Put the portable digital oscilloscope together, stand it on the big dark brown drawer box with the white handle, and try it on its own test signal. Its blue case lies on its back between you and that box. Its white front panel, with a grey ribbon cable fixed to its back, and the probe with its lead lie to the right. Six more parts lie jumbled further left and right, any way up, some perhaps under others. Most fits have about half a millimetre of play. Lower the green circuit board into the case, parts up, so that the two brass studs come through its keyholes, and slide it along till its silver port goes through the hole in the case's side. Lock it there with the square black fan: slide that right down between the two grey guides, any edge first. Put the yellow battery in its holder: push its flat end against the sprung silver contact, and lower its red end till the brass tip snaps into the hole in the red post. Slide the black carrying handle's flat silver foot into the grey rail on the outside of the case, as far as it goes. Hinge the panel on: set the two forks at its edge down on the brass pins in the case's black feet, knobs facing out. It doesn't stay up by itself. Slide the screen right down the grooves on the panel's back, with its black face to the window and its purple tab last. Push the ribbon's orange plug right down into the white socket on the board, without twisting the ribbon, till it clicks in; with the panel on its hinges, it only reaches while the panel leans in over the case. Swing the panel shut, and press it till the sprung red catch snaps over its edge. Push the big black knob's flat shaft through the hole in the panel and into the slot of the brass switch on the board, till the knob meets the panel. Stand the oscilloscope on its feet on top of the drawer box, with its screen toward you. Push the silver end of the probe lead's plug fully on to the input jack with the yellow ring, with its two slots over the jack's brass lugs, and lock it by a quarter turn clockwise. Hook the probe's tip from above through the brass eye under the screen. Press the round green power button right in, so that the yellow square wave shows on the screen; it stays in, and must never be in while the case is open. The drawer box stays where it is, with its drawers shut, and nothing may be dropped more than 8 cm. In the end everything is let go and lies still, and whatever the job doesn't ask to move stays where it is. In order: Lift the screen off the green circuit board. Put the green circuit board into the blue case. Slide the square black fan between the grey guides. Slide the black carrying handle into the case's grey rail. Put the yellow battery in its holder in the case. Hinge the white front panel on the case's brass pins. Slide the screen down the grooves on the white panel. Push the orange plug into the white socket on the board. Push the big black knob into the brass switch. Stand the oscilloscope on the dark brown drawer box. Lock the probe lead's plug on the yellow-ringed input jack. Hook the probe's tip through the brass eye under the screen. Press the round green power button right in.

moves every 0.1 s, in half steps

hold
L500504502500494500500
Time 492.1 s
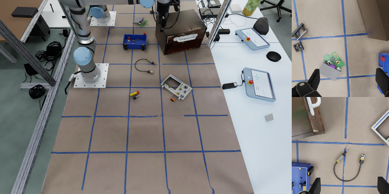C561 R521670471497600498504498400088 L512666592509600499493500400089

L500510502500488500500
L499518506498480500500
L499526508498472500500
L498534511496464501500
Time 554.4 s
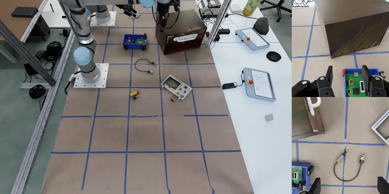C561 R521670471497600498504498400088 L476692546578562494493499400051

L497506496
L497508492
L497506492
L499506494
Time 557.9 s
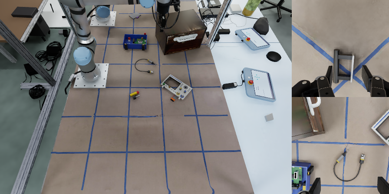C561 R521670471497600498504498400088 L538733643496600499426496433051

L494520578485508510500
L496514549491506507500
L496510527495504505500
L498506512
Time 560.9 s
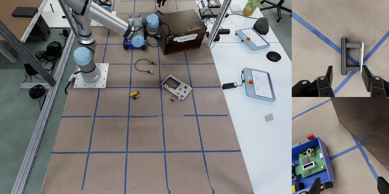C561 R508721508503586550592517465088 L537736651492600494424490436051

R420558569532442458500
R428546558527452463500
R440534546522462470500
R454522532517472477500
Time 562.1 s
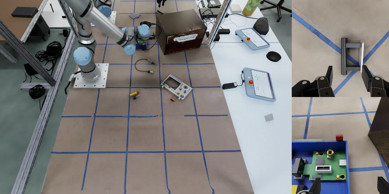C561 R497729518505577564600500493088 L537736651492600494424490436051

hold
hold
R503504504500500500460 L500508500500500500478
R504510510500500500460 L500516500500500500478
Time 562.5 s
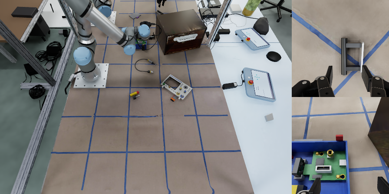C561 R497729518505577564600500493088 L537736651492600494424490436051

R504514514500500500460 L500522500500500500478
R503520518 L500530498
R503520520500500502460 L498534498500500500493
R503520520500500502465 L498534498
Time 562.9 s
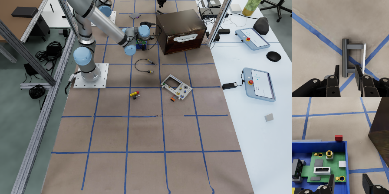C561 R497730519505576564600500493048 L538738651492600494424490436029

R503522520500500502478 L498536498
R503522520500500500478 L498536498
R503522520500500500488 L498536498
R503522520 L498534498
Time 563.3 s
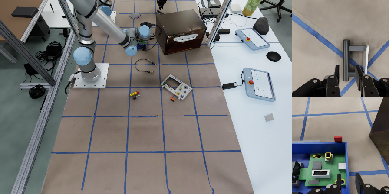C561 R497733521505576564600500493026 L538742651493600494424491436029

R503524522 L497534496
R503524520 L497530496
R501524520 L497526496
R501526520 L496520499
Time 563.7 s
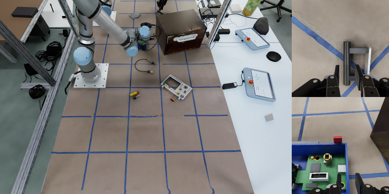C561 R498735524505576564600500493026 L538745650493600494424491436029

R501524520 L496516499
R501520516 L496512499
R503520516 L498512498
R502518514 L498510498
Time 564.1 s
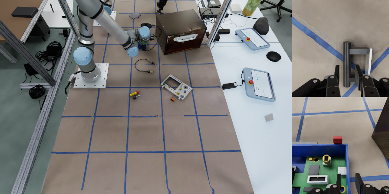C561 R498738526505576564600500493026 L537746650493600494424491436029

R502518514 L498510498
R502516512 L498510498
R500516512 L498510498
R500516512 L498510498
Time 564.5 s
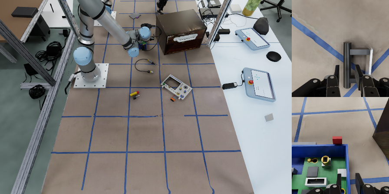C561 R498739527505576564600500493026 L537747650493600494424491436029

R500514510 L496510499
R502512510 L496510499
R501510506 L496512499
R501508504 L498512498
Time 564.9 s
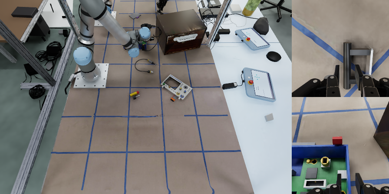C561 R498741528505576564600500493026 L537748650493600494424491436029

R500506502 L498512498
R500504502 L498512498
L498512498
L498512498
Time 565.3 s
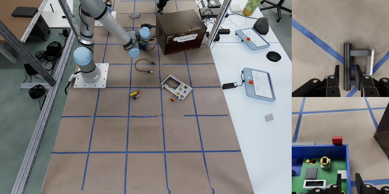C561 R498741529505576564600500493026 L537748650493600494424491436029

L496512499
L496512499
L496512499
L498512498
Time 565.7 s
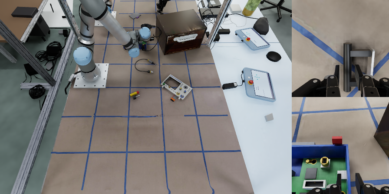C561 R498741529505577564600500493026 L537749650493600494424491436029

L498512498
L498512498
L498512498
L496512499
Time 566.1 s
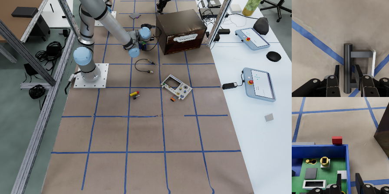C561 R498741529505577564600500493026 L537750650493600494424491436029

L496512499
L496510499
L498508498
L498506498
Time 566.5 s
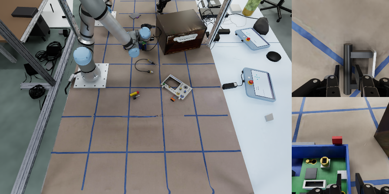C561 R498741529504577564600500493026 L537751650493600494424491436029

L498506498
L498504498
hold
hold
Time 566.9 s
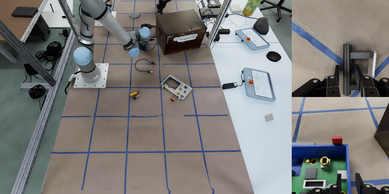C561 R498741529504577564600500493026 L537752650492600494424490436029

hold
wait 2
R500500500500500500474 L500498500500500500472
R500500500500500500474 L500498500500500500472
R500500500500500500474 L500498500500500500472
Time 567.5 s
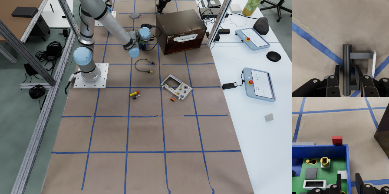C561 R498741529504576564600500493020 L537752650492600494424490436021

hold
R500500500500500500487 L500492500500500500487
R500500500500500500495 L500488502500500500487
R500500500500500500495 L502482502500500500487
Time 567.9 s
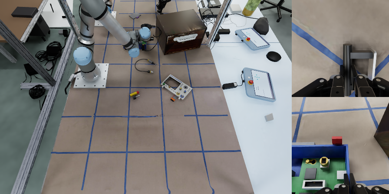C561 R498741529505576564600500493006 L536751650492599494424490436014

R500500500500500500495 L502484502
L502482502
L502484502
L502482502
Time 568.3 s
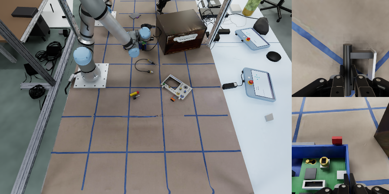C561 R498741529505576564600500493006 L536750650492599494424490436014

L502484502
L502484502
L502484502
L502486502
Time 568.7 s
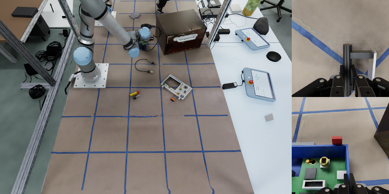C561 R498741529505576564600500493006 L536748650492599494424490436014

L502486502
L502488502
L502488502
L502488502
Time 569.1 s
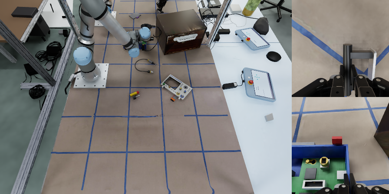C561 R498741529505576564600500493006 L536747650492599494424490436014

L502488502
L502488502
L502488502
L502490502
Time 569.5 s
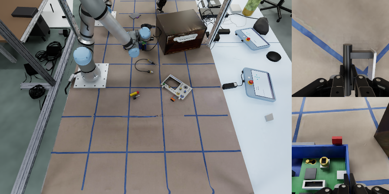C561 R498741529505576564600500493006 L536746650492599494424490436014

L502490502
L502490502
L502490502
L502492502
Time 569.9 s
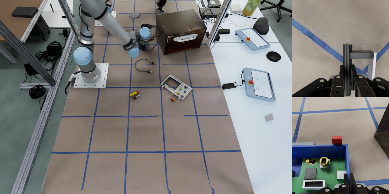C561 R498741529505576564600500493006 L536745649492599494424490436014

L502494502
L502496502
L502496502
L502498502
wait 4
L499498496
L495496481500498500490
L489492457500494500490
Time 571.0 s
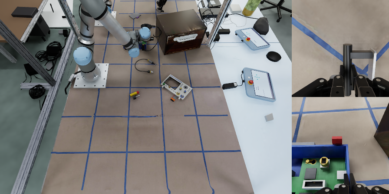C561 R498741529505576564600500493006 L537744649492600494424490436014

L480486426502488500490
L467482394502482500490
L456476365504478499490
L440472341504472501490
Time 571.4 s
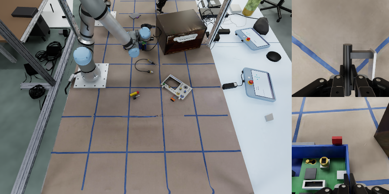C561 R498741529505576564600500493006 L534741638493600495428491431014

L425470320506468501490
L408470306506464501490
L389470297506462499490
L372470294506460499490
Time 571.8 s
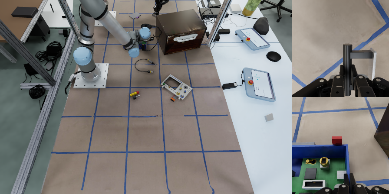C561 R498741529505576564600500493006 L524737615494600496439493421014

L354472294506458497490
L339476301506456497490
L326480311506456497490
L316484325506454497490
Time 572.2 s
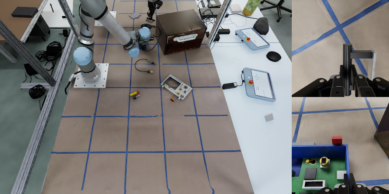C561 R498741529505576564600500493006 L506734591496600497454496411014

L310488340506456497490
L307492359506456497490
L308496377504458497490
L313500394504460497490
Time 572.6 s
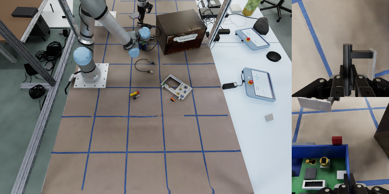C561 R498741529505576564600500493006 L484732573498600499471498404014

L324504413504462497490
L337506429502466498490
L355508444502470498490
L376510459502474498490
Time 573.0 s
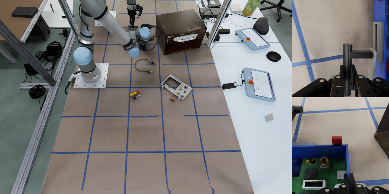C561 R498741529505576564600500493006 L464733563499600499485499401014

L400510471502480498490
L426508481502484498490
L452506489500490500490
L471504495
